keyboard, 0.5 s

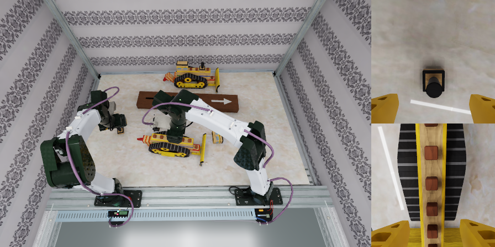R -54 685 335, -16 99 2, 12 0 99, 46. L -357 767 429, -5 95 31, 98 -2 21, 65. Camera 848, -1 87 49, 100 1 0

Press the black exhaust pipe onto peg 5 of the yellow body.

-
